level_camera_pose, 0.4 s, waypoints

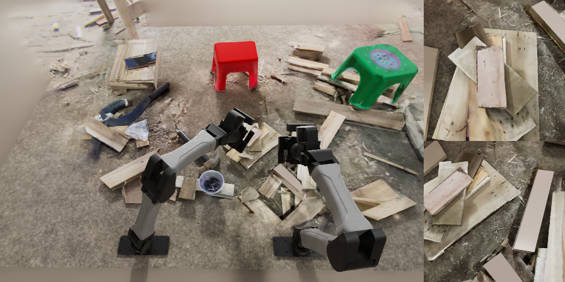R 292 809 449, -2 76 65, 100 2 0, 74. L 96 853 549, 48 72 49, 73 -2 -69, 67. Camera 986, -2 83 55, 100 2 0
R573702362498576565600502500074 L524713387548572549573498431067

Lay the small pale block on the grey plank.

L519705383549570552574499433068
